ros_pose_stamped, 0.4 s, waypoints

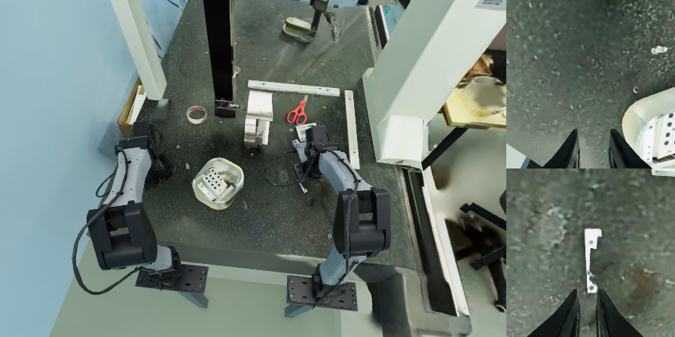R 363 -162 89, 29 7 -95, 43 -90 6, 16. L 267 304 130, 19 5 -98, 72 -68 10, 24. Camera -147 -13 932, 52 3 -85, 10 -99 2
right_pose: {position: {x: 0.3634, y: -0.1620, z: 0.0889}, orientation: {x: -0.964, y: -0.220, z: -0.152, w: 0.003}}
right_gripper: {position: 0.0160}
left_pose: {position: {x: 0.2670, y: 0.3043, z: 0.1296}, orientation: {x: 0.912, y: 0.398, z: 0.095, w: 0.015}}
left_gripper: {position: 0.0245}

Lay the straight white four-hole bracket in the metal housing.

right_pose: {position: {x: 0.3772, y: -0.1603, z: 0.0805}, orientation: {x: -0.963, y: -0.219, z: -0.156, w: 0.011}}
right_gripper: {position: 0.0151}
left_pose: {position: {x: 0.2671, y: 0.3044, z: 0.1298}, orientation: {x: 0.912, y: 0.398, z: 0.096, w: 0.015}}
left_gripper: {position: 0.0242}
